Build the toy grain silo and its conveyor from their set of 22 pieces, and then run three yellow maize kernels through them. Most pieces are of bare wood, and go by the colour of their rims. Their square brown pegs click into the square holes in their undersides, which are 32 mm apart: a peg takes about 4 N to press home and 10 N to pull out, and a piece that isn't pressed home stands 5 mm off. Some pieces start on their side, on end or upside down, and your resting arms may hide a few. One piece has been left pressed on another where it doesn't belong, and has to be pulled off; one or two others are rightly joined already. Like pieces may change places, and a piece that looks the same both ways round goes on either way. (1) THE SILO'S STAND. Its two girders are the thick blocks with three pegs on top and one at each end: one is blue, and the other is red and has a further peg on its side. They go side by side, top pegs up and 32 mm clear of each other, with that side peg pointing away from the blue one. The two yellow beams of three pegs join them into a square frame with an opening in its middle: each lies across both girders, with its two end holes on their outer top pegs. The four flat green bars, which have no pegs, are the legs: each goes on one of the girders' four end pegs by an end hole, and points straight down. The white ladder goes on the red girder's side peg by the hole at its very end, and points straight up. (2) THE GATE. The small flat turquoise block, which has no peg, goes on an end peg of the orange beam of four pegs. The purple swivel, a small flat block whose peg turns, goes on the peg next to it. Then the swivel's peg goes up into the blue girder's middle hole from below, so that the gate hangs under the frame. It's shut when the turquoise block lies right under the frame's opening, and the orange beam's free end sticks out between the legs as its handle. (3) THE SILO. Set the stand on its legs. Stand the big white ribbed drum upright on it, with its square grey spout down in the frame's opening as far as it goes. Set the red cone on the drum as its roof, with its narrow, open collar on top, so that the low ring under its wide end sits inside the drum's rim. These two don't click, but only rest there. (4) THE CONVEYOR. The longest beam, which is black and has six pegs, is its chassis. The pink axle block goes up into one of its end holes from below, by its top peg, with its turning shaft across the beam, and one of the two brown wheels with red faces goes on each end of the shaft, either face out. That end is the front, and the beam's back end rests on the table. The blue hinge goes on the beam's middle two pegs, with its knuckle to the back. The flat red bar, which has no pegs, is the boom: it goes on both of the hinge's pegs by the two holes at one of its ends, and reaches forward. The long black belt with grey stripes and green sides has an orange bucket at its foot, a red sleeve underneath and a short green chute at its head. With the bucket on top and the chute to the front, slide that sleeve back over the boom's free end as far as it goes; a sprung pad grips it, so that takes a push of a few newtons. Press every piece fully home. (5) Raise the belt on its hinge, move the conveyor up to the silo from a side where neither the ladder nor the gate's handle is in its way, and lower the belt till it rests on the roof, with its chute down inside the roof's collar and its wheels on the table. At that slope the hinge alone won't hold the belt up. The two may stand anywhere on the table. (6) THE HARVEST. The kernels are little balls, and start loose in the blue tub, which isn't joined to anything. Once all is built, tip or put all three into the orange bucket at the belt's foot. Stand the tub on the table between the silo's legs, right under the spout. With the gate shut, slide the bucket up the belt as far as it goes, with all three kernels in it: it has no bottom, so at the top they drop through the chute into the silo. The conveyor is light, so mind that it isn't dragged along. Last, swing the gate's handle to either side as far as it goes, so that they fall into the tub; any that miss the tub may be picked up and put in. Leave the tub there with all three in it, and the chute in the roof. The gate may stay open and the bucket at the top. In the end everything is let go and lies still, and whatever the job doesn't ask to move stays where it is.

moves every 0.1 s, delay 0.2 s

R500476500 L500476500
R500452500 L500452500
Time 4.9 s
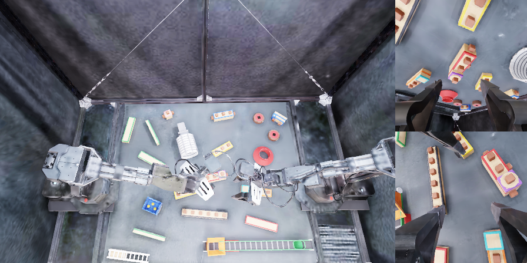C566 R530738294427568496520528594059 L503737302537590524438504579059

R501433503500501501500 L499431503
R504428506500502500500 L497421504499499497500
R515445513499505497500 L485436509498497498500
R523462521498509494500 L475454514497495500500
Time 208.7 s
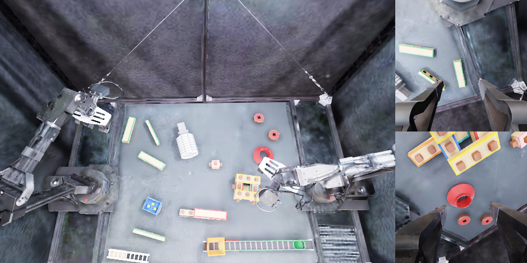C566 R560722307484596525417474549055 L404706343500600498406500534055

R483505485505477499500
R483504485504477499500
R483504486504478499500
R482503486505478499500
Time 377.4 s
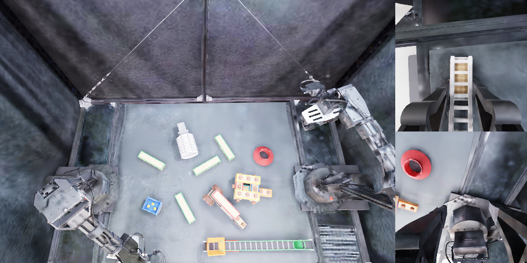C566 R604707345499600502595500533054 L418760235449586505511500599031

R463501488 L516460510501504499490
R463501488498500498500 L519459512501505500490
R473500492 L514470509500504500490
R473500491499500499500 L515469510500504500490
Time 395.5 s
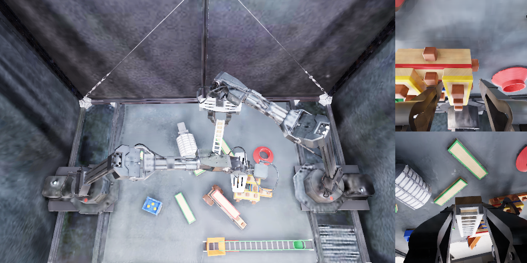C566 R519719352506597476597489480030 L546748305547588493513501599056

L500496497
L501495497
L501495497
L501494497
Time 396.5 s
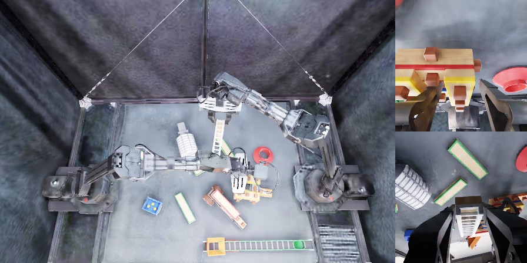C566 R519719352506597476597489480030 L546749304548587493514501599056

L501495500
L501497500
L501497500
L501497501
L501498500
L500498500
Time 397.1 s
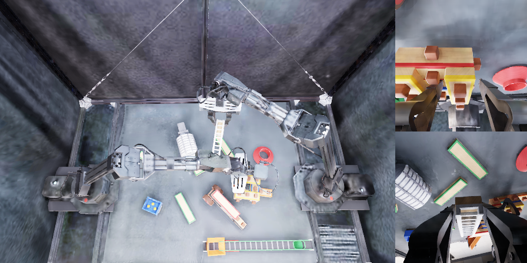C566 R519719352506597476597489480030 L546748304549587493513501599056

L500499499
hold
hold
hold
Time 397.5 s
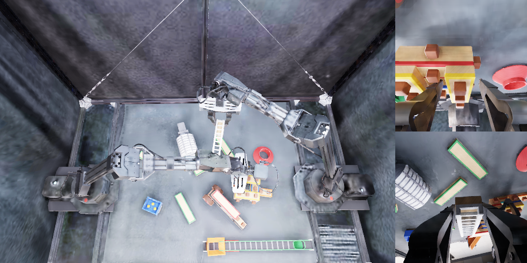C566 R519719352506597476597489480030 L546748304549587493514501599056

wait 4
L501499500500500500460
L500500500500500500460
L500500501500500500460
L501500500500500500470
L501500501500500500470
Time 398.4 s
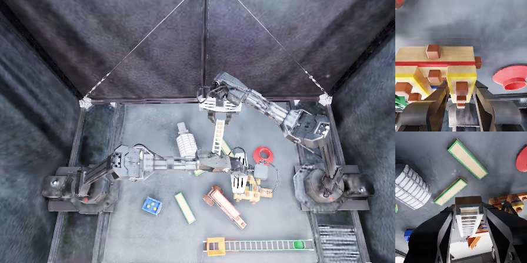C566 R519719352506597476597489480030 L546748304549587492514501599031

L500500501500500500470
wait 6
L501480500
L501460500
L500441501
L501428501
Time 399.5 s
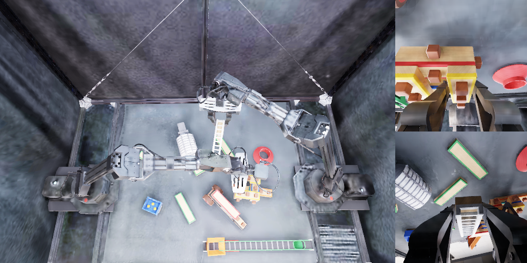C566 R519719352506597476597489480030 L546746304548588492514501599031

L496425502
L492427505
L478438515499502499490
L465448525499503499490
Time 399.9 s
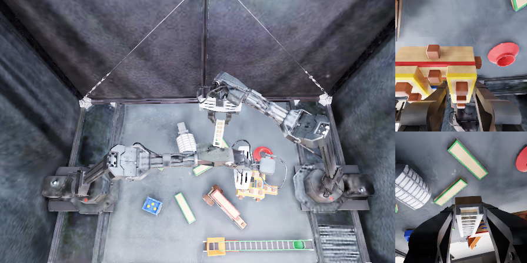C566 R519719352506597476597489480030 L546725304547588492515501599031

L460462532500502499490
L461475532500502501490
L464484526
L475491515
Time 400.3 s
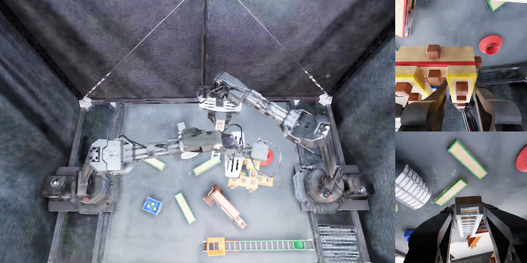C566 R519719352506597476597489480030 L537709310549587491518500598031

L475491513499502501490
L471490516499503501490
L466486521499503501490
L475491517
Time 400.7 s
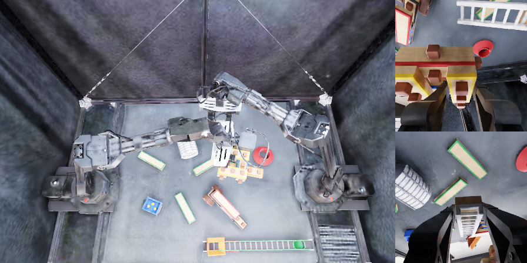C566 R519719352506597476597489480030 L528703316549587490520500598031

L475495517498502502490
L470499518498503502490
L464498522498503502490
L474499518
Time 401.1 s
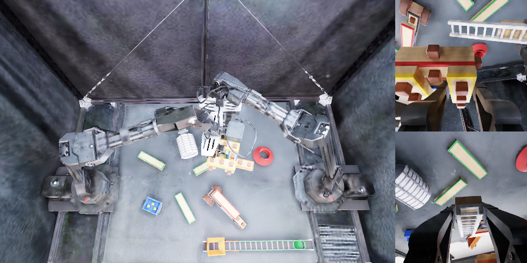C566 R519719352506597476597489480030 L518697323549586488524500597031

L474503518499501502490
L470507517499503503490
L464507520498504502490
L474508516498501502490
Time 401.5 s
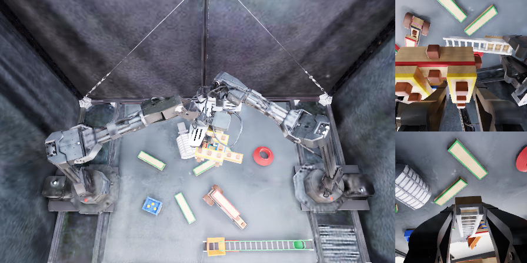C566 R519719352506597476597489480030 L509695330549586487527499596031

L473508516497501502490
L470509516498503503490
L464509520497504503490
L474509517497501502490
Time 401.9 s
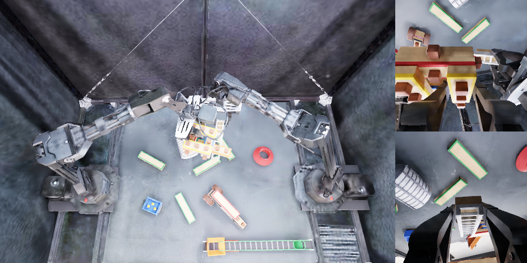C566 R519719352506597476597489480030 L499694336548586486531498595031

L474510516497501502490
L471510515497503502490
L465509519497504503490
L474509516497501503490
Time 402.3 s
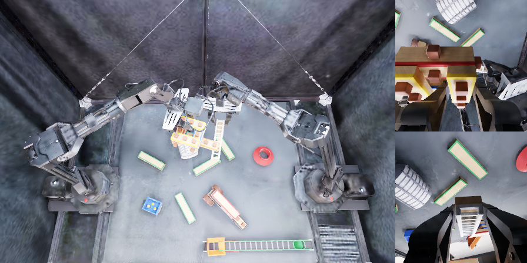C566 R519719352506597476597489480030 L490694343548587485534498594031

L474511514496501503490
L472512514496503502490
L466511519496504502490
L475511515496501502490
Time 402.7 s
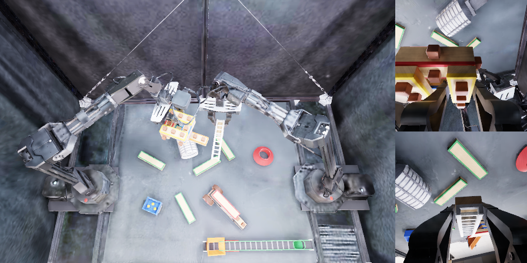C566 R519719352506597476597489480030 L480694349547587484537498593031

L475514513496501502490
L473518513496503502490
L467521518496504502490
L465524521495503502490
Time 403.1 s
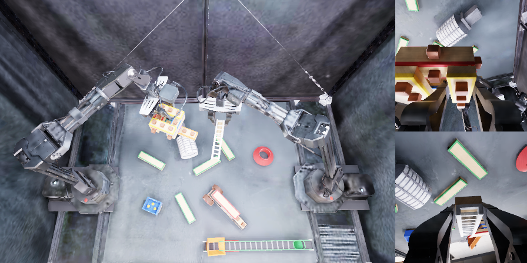C566 R519719352506597476597489480030 L472695355546587483539497592031

L466527520495502502490
L468529518495502502490
L479524510495502502490
L479524511494502501490
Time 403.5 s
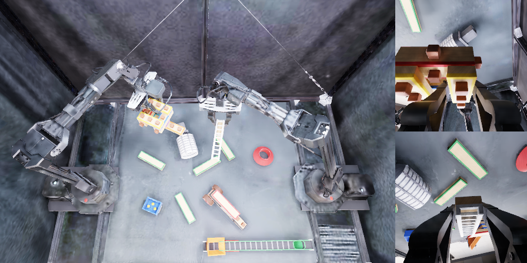C566 R519719352506597476597489480030 L459700363545588482543496590031

L476527513494503501490
L469532517493503502490
L478527512493501502490
L480530509493501502490
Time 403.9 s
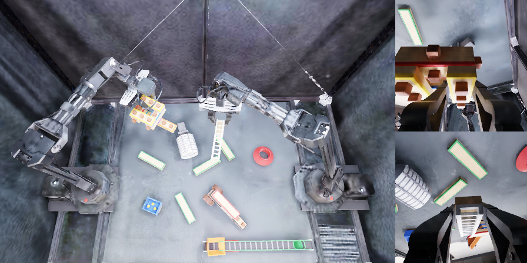C566 R519719352506597476597489480030 L451704369544588481547495588031

L480536509493502502490
L475541512494502502490
L480548509494501501490
L488553502494500501490
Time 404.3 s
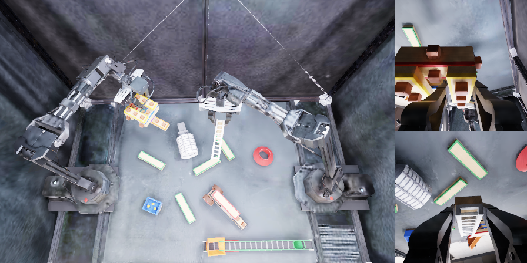C566 R519719352506597476597489480030 L443710374543588480549496587031

L495556498493500501490
L497541495493500501490
L498540494493500501490
L499540493494500501490
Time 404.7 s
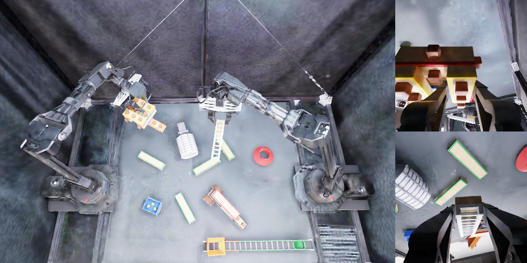C566 R519719352506597476597489480030 L439723377543588480550496587031

L498542493493499501490
L498538492494500500490
L498531492494500500490
L498528492494499500490
